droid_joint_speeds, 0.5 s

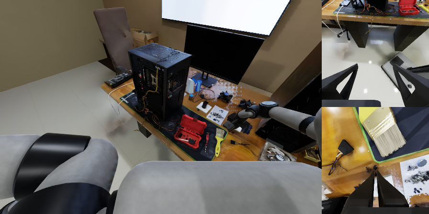R joints -27 58 -37 -75 -38 -26 -60, 464 -388 22, -2 1 -100, 88 48 -1, 6. L joints 23 117 -55 -105 46 -64 -6, 200 397 87, 63 -48 -61, -61 -80 0, 89. Torso joints 658. Base. Camera 62 61 634, 70 0 -72, 0 -100 0

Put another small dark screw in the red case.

[-0.08, 0.56, -0.61, -1.34, 0.36, 1.42, 0.09, 0.99, 0.00, 0.00, 0.00, 0.00, 0.00, 0.00, 0.00, 0.00, 0.000, 0.000, 0.000, 0.000]
